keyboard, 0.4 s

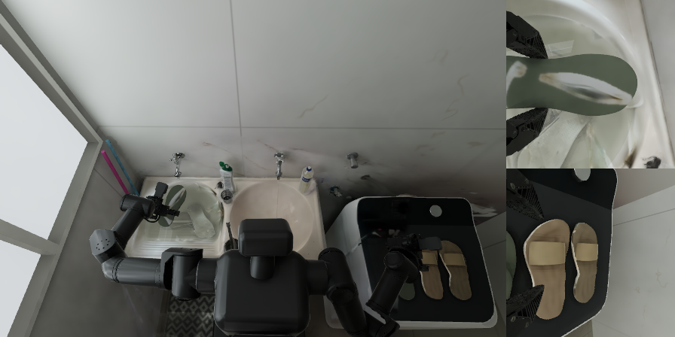R 765 1253 300, 77 64 -1, -7 6 -100, 95. L -461 1375 564, 9 94 31, 96 0 -27, 70. Camera 1398, -1 86 52, 100 1 0

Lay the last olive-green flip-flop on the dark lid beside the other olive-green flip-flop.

R> a44 w58 i7 q14 j2 x7 L> d61 r23 s19 k2 e8 l8 x40
